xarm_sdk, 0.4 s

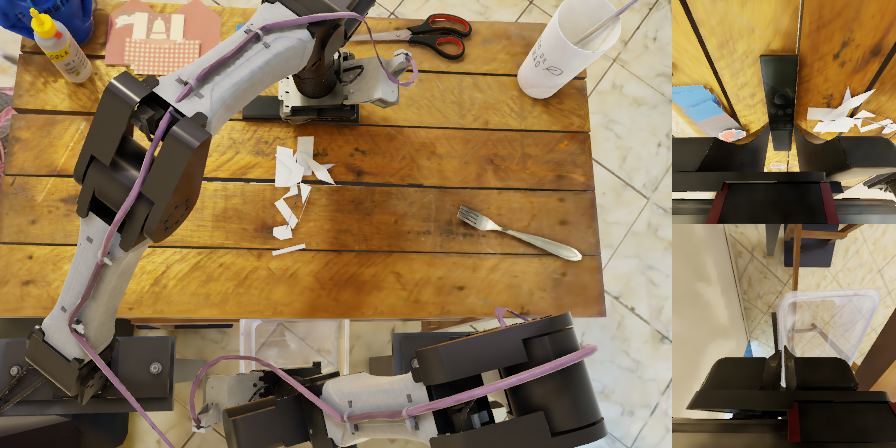R -26 -11 -61, 14 30 -94, 99 0 15, 2. L 368 -16 20, 2 -16 -99, -100 1 -2, 37. Camera 0 -6 846, 23 -7 -97, -2 -100 7
right.set_servo_cartesian([-26.0, -11.3, -60.8, 170.8, -17.2, 92.8])
right.set_gripper_position(18)
left.set_servo_cartesian([367.8, -16.4, 19.6, -178.9, -9.0, -91.0])
left.set_gripper_position(362)

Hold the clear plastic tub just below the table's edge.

right.set_servo_cartesian([-26.0, -11.4, -60.8, 170.8, -17.2, 92.8])
right.set_gripper_position(0)
left.set_servo_cartesian([303.9, -14.5, 14.3, -181.4, -7.8, -90.6])
left.set_gripper_position(0)
